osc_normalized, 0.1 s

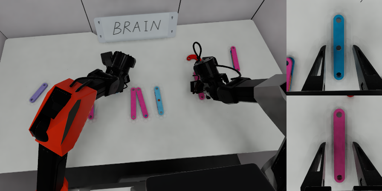R 392 -215 27, 60 -1 -80, 0 -100 1, 41. L 448 136 32, 62 10 -78, 17 -99 0, 42. Camera 61 52 712, 40 -4 -91, -10 -99 0

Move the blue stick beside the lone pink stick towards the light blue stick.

[0.003, 0.000, 0.057, 0.003, -0.008, 0.000, 0.19, -0.002, 0.003, -0.029, 0.000, 0.000, 0.000, 0.19]
